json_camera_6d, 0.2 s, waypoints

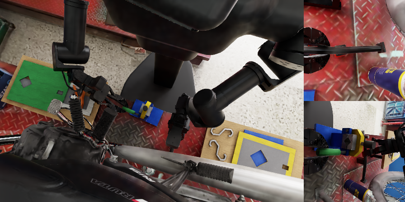R -125 34 836, 70 53 47, -42 85 -33, 18. L 111 166 861, -1 58 81, -94 -28 19, 18. Camera 926, 0 -17 -99
{"right": {"position": [-0.125, 0.034, 0.836], "rotation": [0.578, -0.036, -0.815, -0.417, 0.846, -0.333], "gripper": 0.018}, "left": {"position": [0.111, 0.166, 0.861], "rotation": [-0.340, 0.763, -0.550, -0.940, -0.283, 0.189], "gripper": 0.018}}

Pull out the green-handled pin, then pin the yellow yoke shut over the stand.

{"right": {"position": [-0.167, 0.012, 0.829], "rotation": [0.581, -0.033, -0.813, -0.413, 0.849, -0.330], "gripper": 0.001}, "left": {"position": [0.111, 0.166, 0.861], "rotation": [-0.340, 0.766, -0.546, -0.940, -0.284, 0.188], "gripper": 0.000}}
